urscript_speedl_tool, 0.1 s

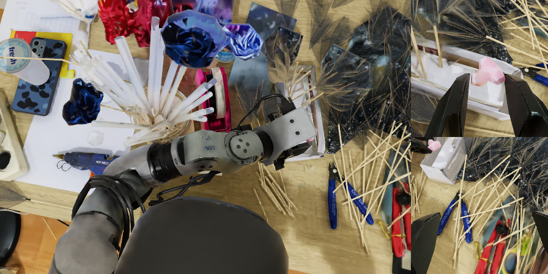R 360 523 -13, -29 58 76, 94 3 33, 82. L 178 611 141, 81 52 28, 34 -3 -94, 32. Camera 708, 0 98 22, 100 0 0

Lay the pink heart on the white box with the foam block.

speedl(in_tool([0.000, 0.000, 0.000, 0.00, 0.00, 0.00]), a=5) # right
rq_move(0) # right
speedl(in_tool([-0.003, -0.003, 0.009, 0.00, 0.00, 0.00]), a=5) # left
rq_move(163) # left
